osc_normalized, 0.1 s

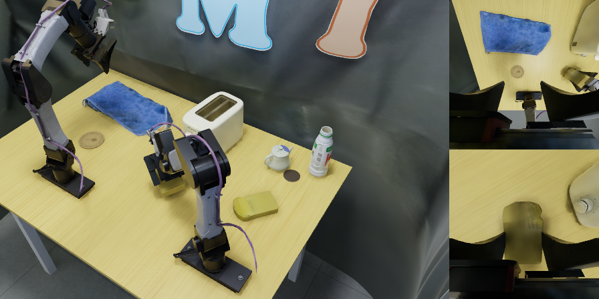R 183 9 40, 35 60 -72, 87 -48 2, 76. L 279 355 310, 46 -1 -89, 0 -100 1, 87. Camera -506 -673 1065, 61 39 -69, 54 -84 0

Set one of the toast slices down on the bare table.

[0.008, -0.001, -0.043, 0.010, -0.007, -0.005, -0.69, 0.000, 0.000, 0.000, 0.000, 0.000, 0.000, -1.00]
